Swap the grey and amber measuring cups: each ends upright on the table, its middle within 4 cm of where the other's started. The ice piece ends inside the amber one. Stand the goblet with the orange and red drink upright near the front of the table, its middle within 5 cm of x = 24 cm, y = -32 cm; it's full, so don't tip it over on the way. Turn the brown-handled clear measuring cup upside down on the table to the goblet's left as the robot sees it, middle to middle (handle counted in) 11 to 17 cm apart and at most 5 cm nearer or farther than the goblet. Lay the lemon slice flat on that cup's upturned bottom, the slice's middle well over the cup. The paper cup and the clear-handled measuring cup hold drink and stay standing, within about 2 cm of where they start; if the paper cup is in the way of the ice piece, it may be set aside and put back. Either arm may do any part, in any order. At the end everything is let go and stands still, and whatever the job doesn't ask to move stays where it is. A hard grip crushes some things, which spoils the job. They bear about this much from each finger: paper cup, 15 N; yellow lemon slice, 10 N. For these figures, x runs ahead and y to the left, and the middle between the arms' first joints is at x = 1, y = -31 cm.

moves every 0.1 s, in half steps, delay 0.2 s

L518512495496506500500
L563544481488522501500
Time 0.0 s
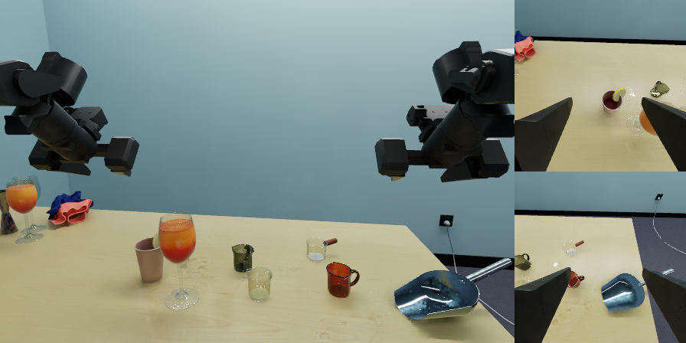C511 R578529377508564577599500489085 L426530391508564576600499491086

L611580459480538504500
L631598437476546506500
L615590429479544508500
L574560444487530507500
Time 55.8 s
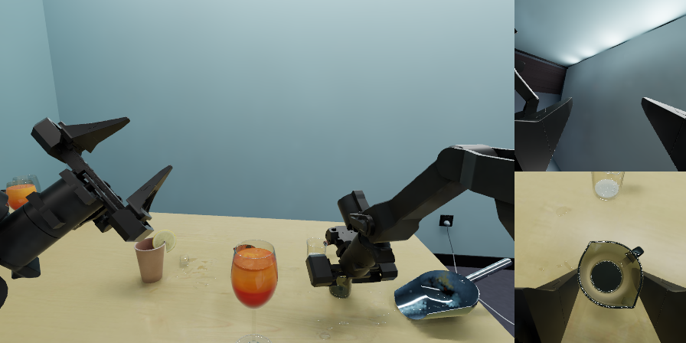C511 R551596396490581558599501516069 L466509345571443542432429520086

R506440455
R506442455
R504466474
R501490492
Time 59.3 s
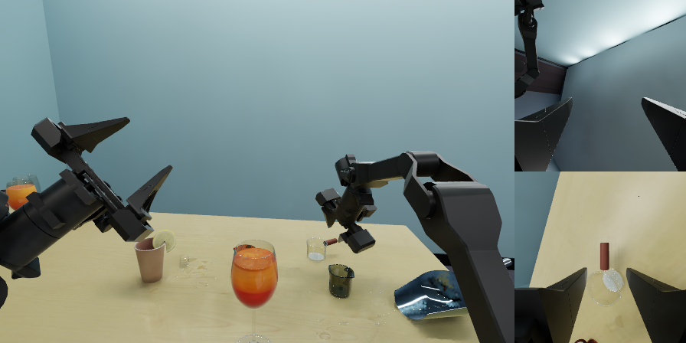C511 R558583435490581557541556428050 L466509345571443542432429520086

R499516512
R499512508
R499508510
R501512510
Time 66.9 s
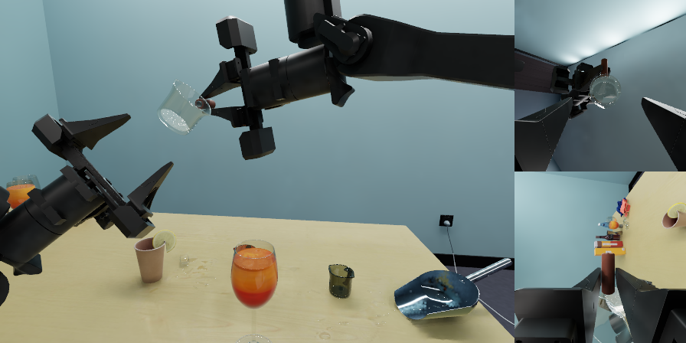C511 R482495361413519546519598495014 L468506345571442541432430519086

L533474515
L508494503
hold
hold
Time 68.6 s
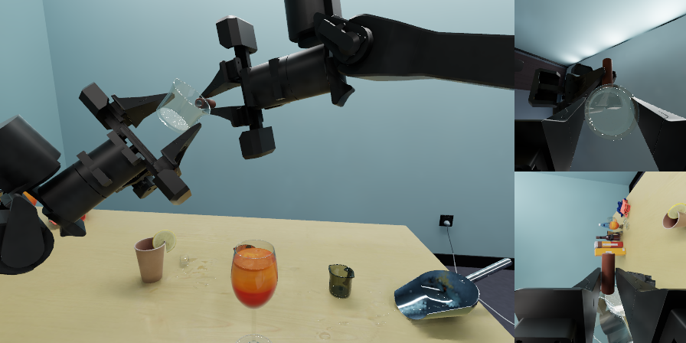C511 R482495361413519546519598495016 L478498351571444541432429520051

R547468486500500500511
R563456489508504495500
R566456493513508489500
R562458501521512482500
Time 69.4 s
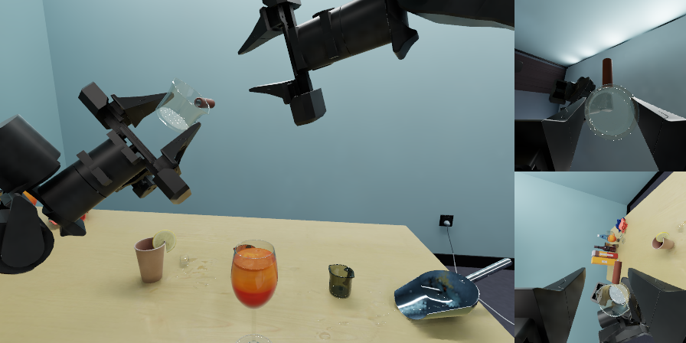C511 R500482360420522556530595507050 L478498351571443542432429520051

R555464512524516480500
R555464512524518478500
R555464512526516478500
R551468508523514480500
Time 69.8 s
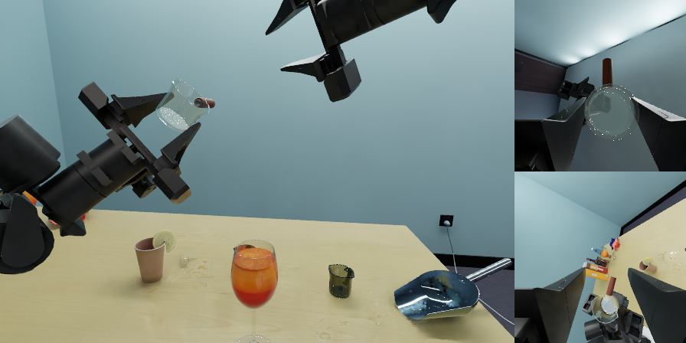C511 R511475361430522568545587518050 L478498351571443542432429520051

R545470508519514484500
R522482502511508491500
R508494503504502496500
hold
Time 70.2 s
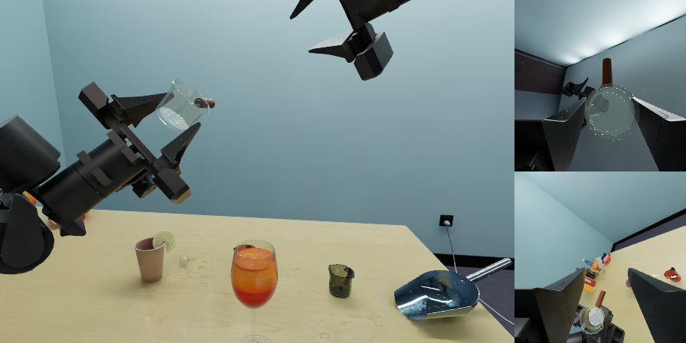C511 R520469363439520577558578525050 L478498351571443542432429520051

hold
hold
hold
L500500500
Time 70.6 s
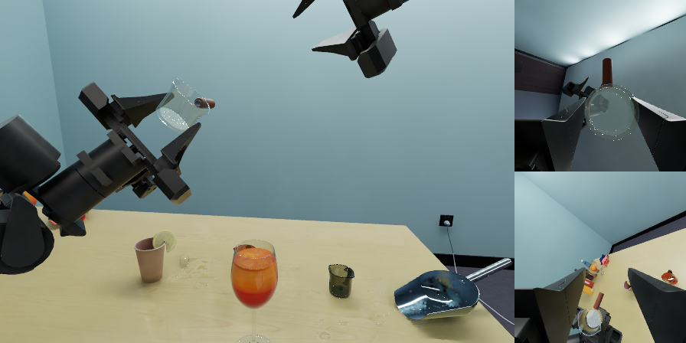C511 R521469363440520577559577526050 L478498351571443542432429520051

L502506506500496504500
L507512509501492508500
L511520515501488514500
L514522519504486520500
L516530523504484526500
L518536527504482530500
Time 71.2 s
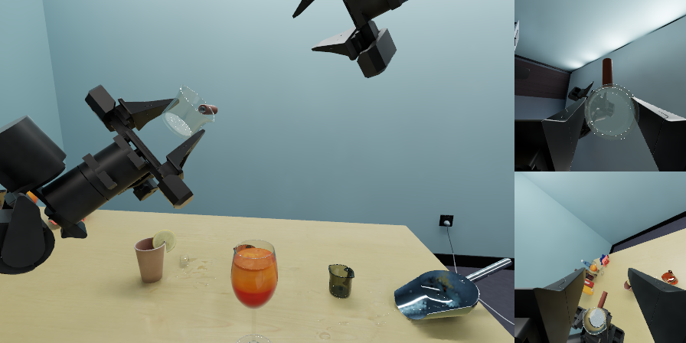C511 R521469363440520577559577526050 L480501353573448545436424515051

L520544528505480534500
L518548531507478538500
L518554529507478542500
L516558529510480547500
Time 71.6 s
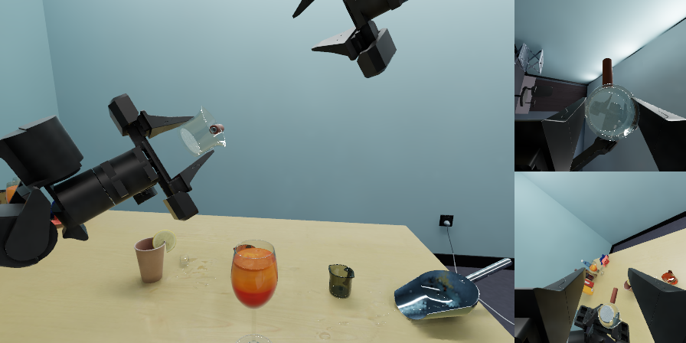C511 R521469363440520577559577526050 L483509358576463553453412506051

L514566527510480551500
L512570523512484555500
L508574519513486557500
L501576518513488561500
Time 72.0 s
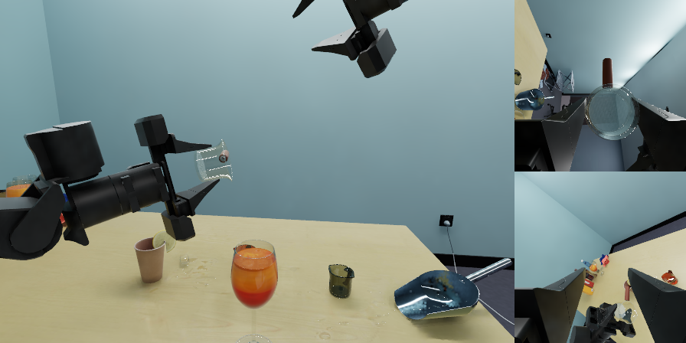C511 R521469363440520577559577526050 L486521364578486561486401495051

L499578512513492563500
L494578506513496565500
L490578503511502565500
L486578499511504567500
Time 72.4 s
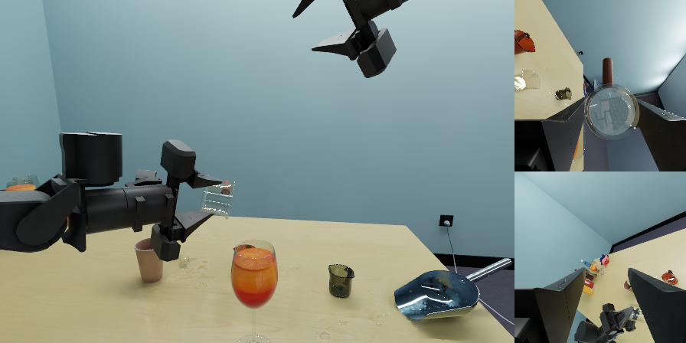C511 R521469363440520577559577526050 L485537366575513565529405487051

L480574496511508565500
L475570490511512563500
L473566486509516563500
L473562482509518559500
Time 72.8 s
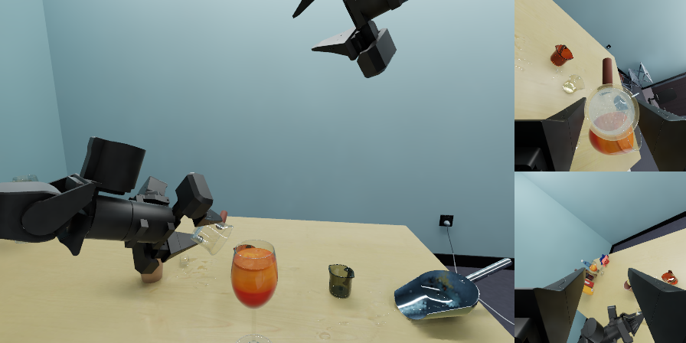C511 R521469363440520577559577526050 L482552365566541564566429477051

L469554482509518558500
L467550483506520554500
L468544480504522550500
L468540480501522544500
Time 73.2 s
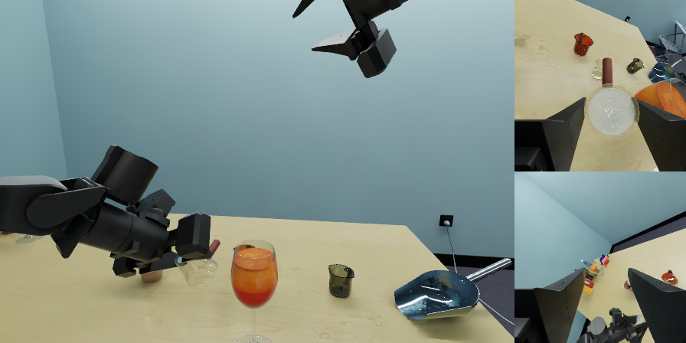C511 R521469363440520577559577526050 L476563361553562558585462464051

L470532480501520540500
L473526484501518534500
L477520486500516528500
L483516487500514522500
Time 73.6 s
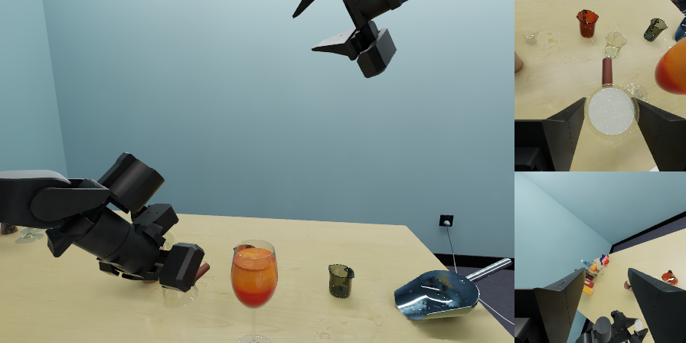C511 R521469363440520577559577526050 L469570357541576551586487450051

L487512489499510516500
L492506495501506510500
L498502498
hold
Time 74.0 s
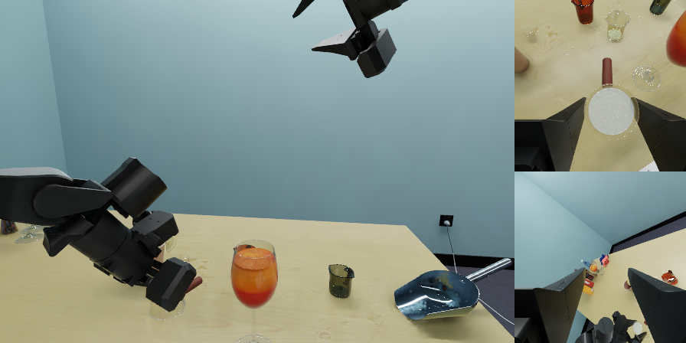C511 R521469363440520577559577526050 L466573355534581547582499443051

hold
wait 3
L502512502
L504542504
L504578506
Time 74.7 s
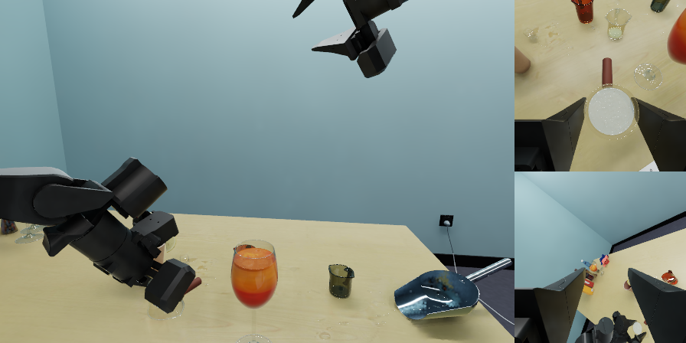C511 R521469363440520577559577526050 L466574355534581548582500442051

L502596502
L498588498
L496560494
L496526496
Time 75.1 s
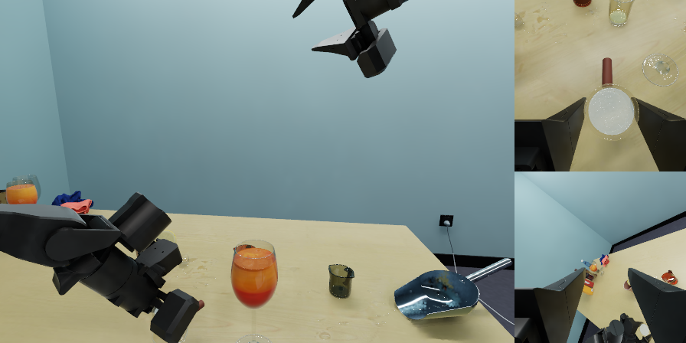C511 R521469363440520577559577526050 L466588355534581548582500442051

L500504498
hold
hold
hold
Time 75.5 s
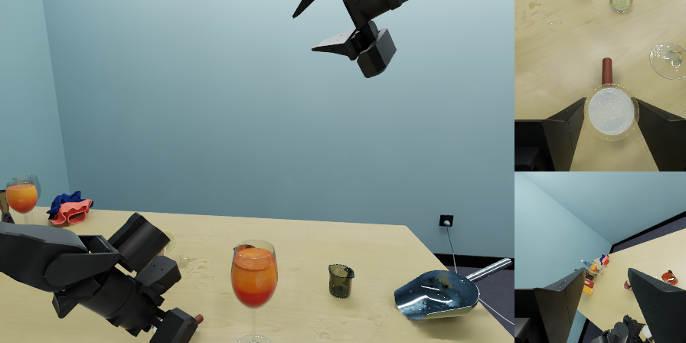C511 R521469363440520577559577526050 L466593355534581548582500442051

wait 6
L500504502
L498508500
L498508500
L500508500
L500510500
L500510498
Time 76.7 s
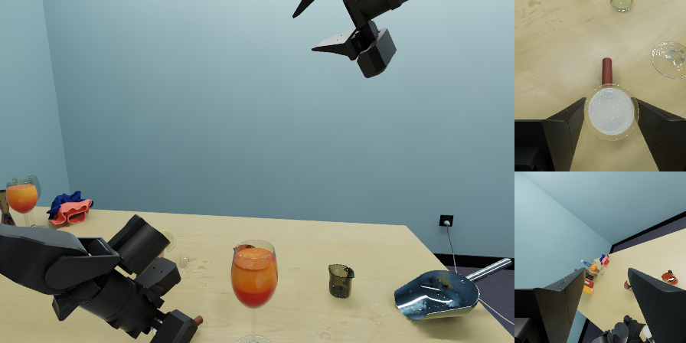C511 R521469363440520577559577526050 L466594355534581548582500442051

L500508498
L500508498
L500510500
L500512500
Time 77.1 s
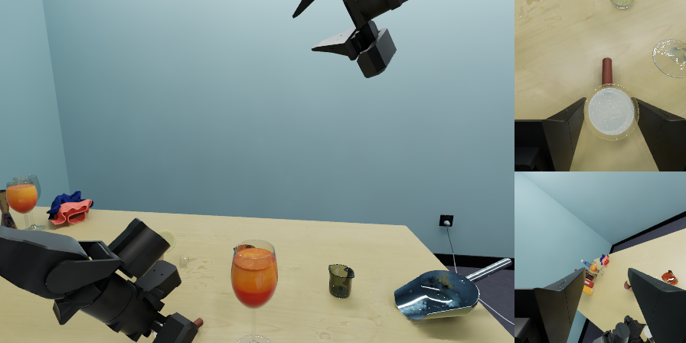C511 R521469363440520577559577526050 L466596355534581548582500442051

L500500500
L500500500500500500500
hold
hold
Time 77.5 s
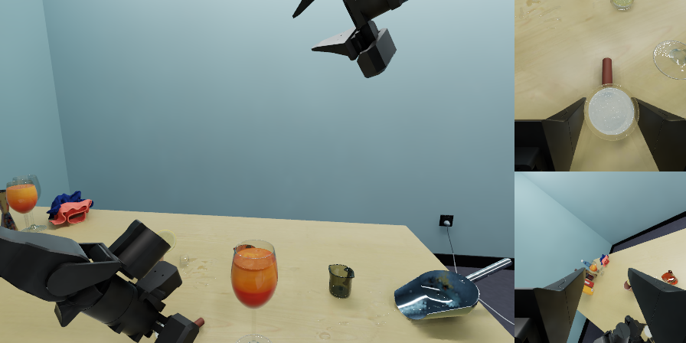C511 R521469363440520577559577526050 L466596355534581548582500442051

hold
hold
L500500500500500500536
L500502498500500500536
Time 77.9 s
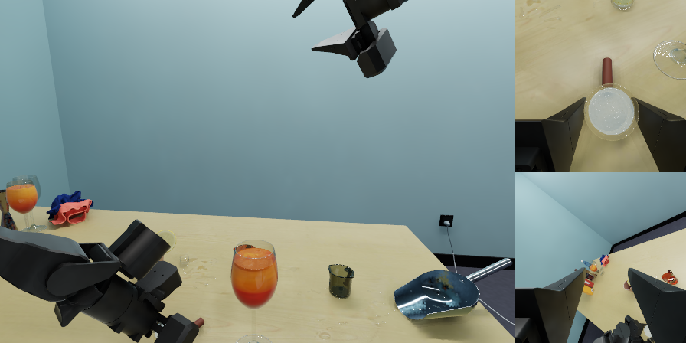C511 R521469363440520577559577526050 L466596355534581548582500442051

L491480487500500500525
L482460473
L478450470
L478450470
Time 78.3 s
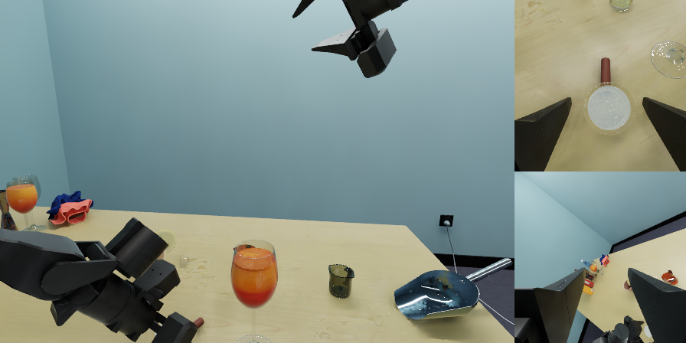C511 R521469363440520577559577526050 L465594354534581548582500442087

L489468483
L498488494
hold
hold
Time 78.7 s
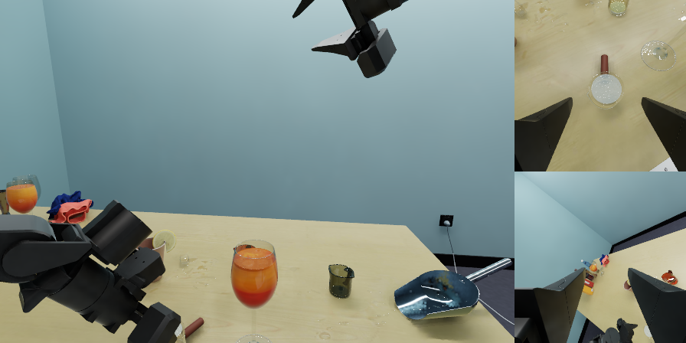C511 R521469363440520577559577526050 L462586349534581548582500442085

hold
L500496504500502502500
L501492508502506506500
L501490510503510510500
L501488514505512514500
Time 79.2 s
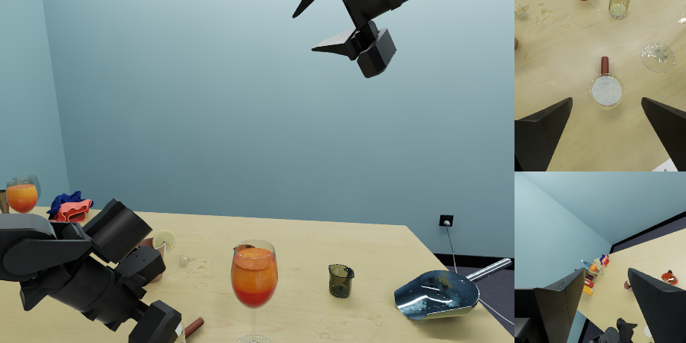C511 R521469363440520577559577526050 L462586350534581549581501442085

L501484518505514516500
L502480520507516517500
L502480524508520521500
L502480528506522524500
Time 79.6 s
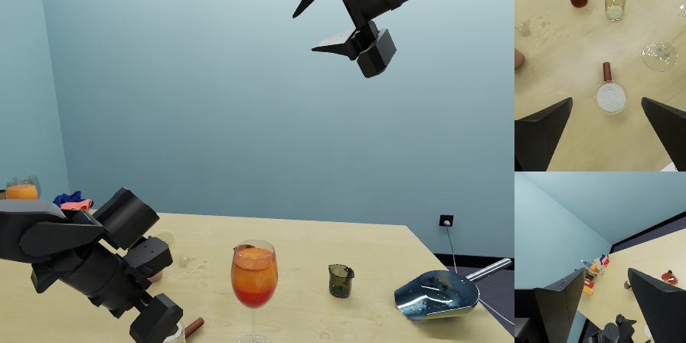C511 R521469363440520577559577526050 L462583353531582548575510435085

L501476532508524525500
L501476534508526527500
L501476536506528528500
L499476540506530530500
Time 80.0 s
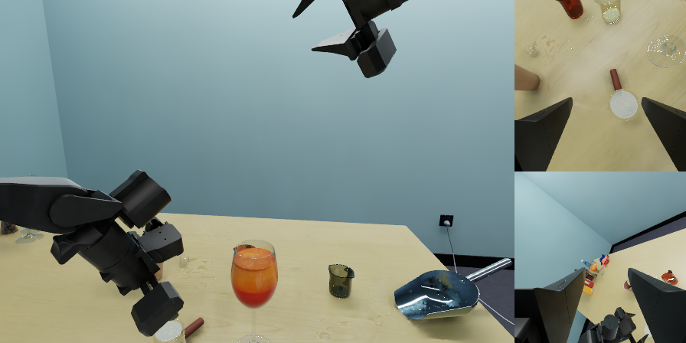C511 R521469363440520577559577526050 L462578358525584548561524425085

L497478542507532532500
L497478544505534532500
L498476546503534532500
L496478548503536532500
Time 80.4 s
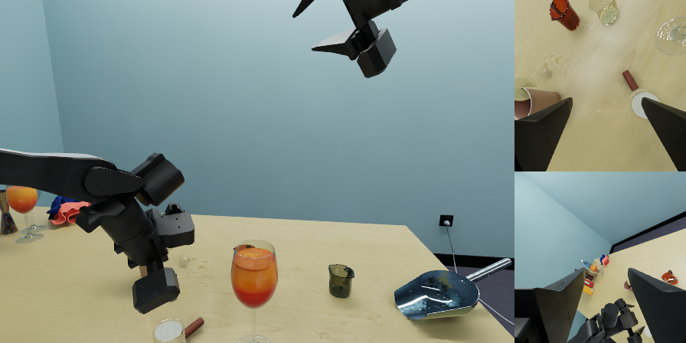C511 R521469363440520577559577526050 L462574367519587546537537415085

L494482549503536532500
L492484551501538532500
L490484551501538532500
L488486551499540532500
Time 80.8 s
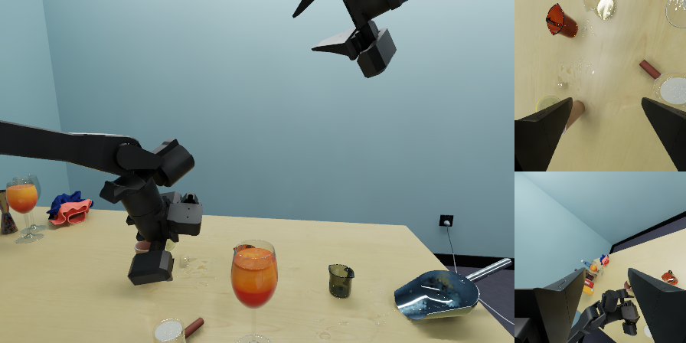C511 R521469363440520577559577526050 L461570376511589543506543410085

L488488551498540530500
L486494549496538530500
L484496547494538529500
L482496548494538529500
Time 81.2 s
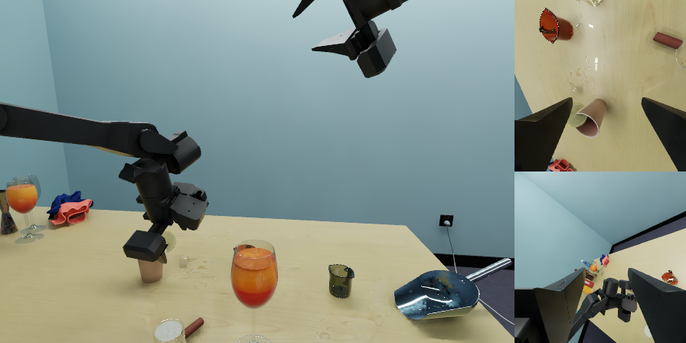C511 R521469363440520577559577526050 L459567386504592540472539412085

L480498546494538527500
L479500544492536525500
L479502542492536523500
L479504538492534521500
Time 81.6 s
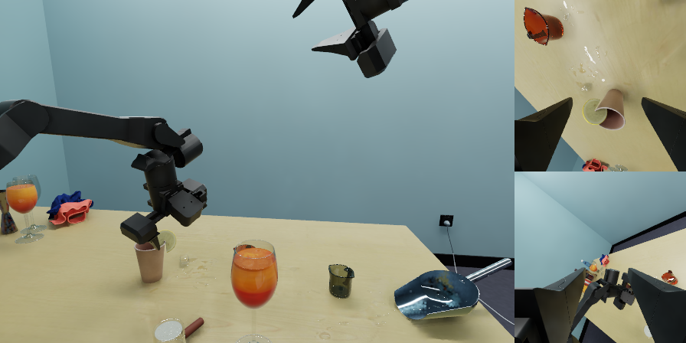C511 R521469363440520577559577526050 L455567396498594535444528422085

L479504536491532519500
L480506532491530519500
L480506530491528517500
L482506526493526515500
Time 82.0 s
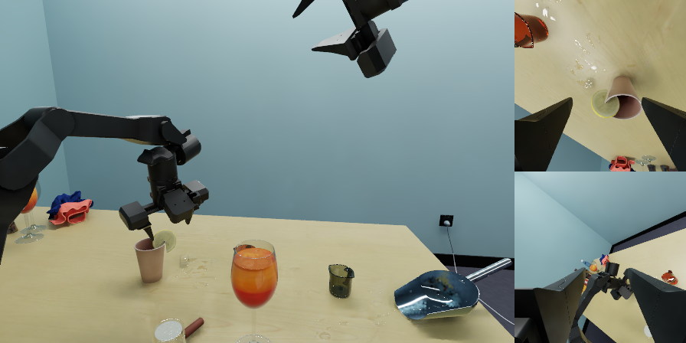C511 R521469363440520577559577526050 L451567403493595530424515436085

L484506521493524513500
L483508519493520511500
L485506515495516508500
L489506513496514506500
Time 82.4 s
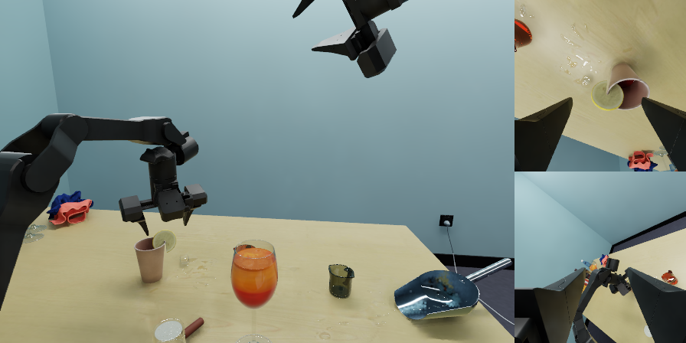C511 R521469363440520577559577526050 L447569408490596527414505450085

L491504509496510504500
L496504506496506502500
hold
hold
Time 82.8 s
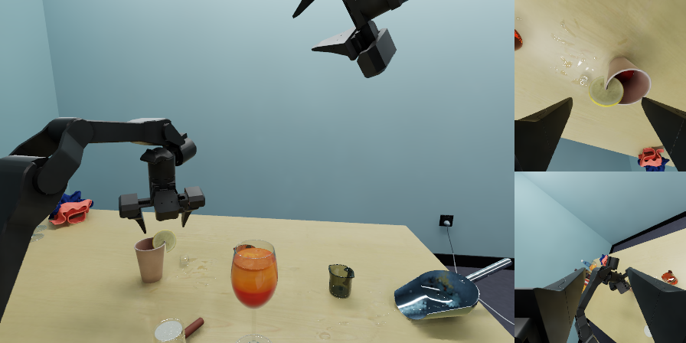C511 R521469363440520577559577526050 L445569410489596525409500458085

hold
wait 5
L498522506
L497562516
L493576519
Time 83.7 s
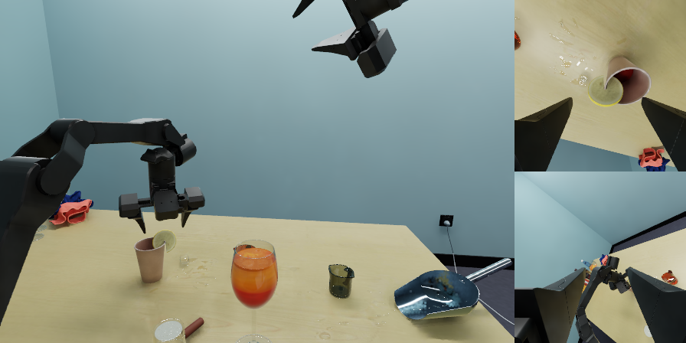C511 R521469363440520577559577526050 L445570411488596524409500458085

L495546508
L498512502
hold
hold
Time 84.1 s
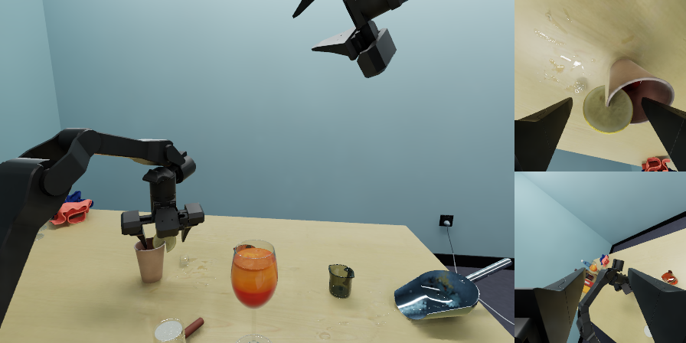C511 R521469363440520577559577526050 L444581413488596524409500458085

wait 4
L500498500502500500470
L500500500502500500470
L500502500500500502483
hold
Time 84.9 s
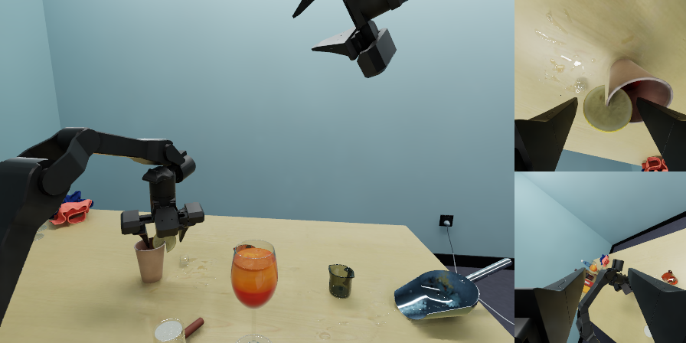C511 R521469363440520577559577526050 L444580413488596525409500458064

hold
hold
hold
hold
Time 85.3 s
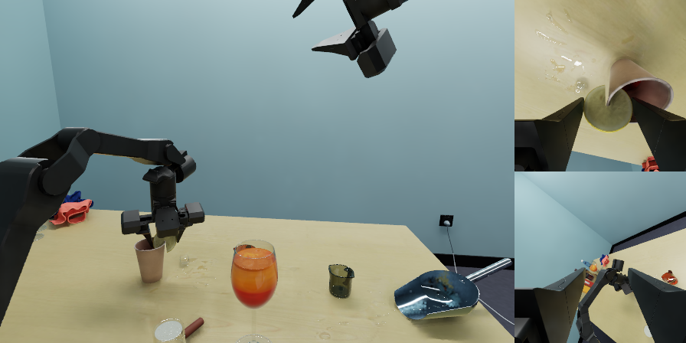C511 R521469363440520577559577526050 L444580413488596525409500458057

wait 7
L498482500
L500464498
L502452498
L500452500
L500472500
L500490500
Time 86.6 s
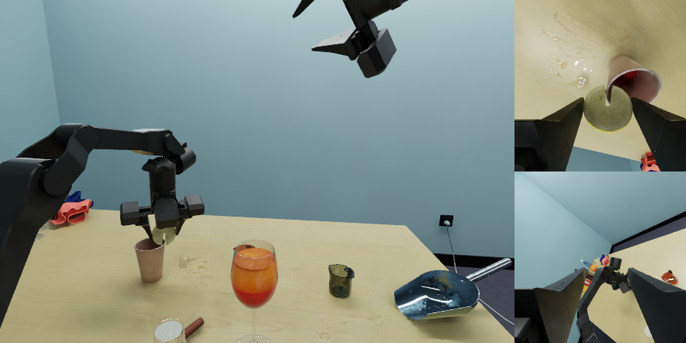C511 R521469363440520577559577526050 L444574413488596525409499458057

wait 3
L502498500
L504500496502496498500
L506496494504492494500
L511494493507488491500
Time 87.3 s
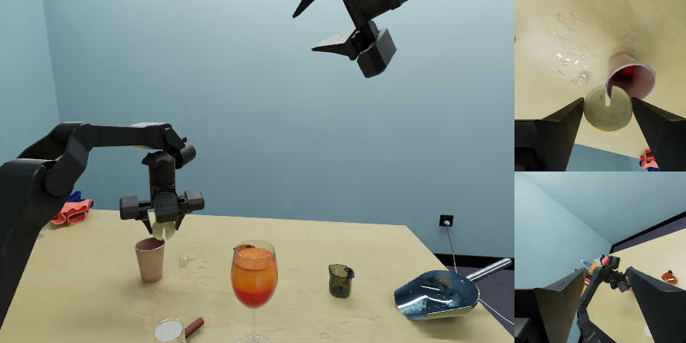C511 R521469363440520577559577526050 L444572413488596524409499458057

L515492489509484489500
L519492484509480485500
L521492482511478483500
L522490478511476481500
